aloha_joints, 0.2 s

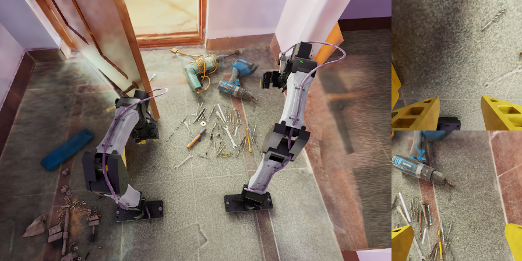R joints -23 108 117 -70 -8 -13, 420 -385 262, 48 -6 -87, -15 -99 -1, 94. L joints -10 91 77 -77 4 -17, 263 169 147, -4 -7 -100, 12 -99 6, 41. Camera -142 -7 964, 47 -3 -88, -8 -100 -1
[-0.181, 1.589, 1.338, -1.347, 0.075, -0.299, 0.44, -0.401, 1.884, 2.035, -1.229, -0.137, -0.220, 1.00]

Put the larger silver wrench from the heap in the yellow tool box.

[-0.341, 1.694, 1.424, -1.387, 0.000, -0.517, 0.44, -0.401, 1.884, 2.035, -1.229, -0.137, -0.220, 1.00]
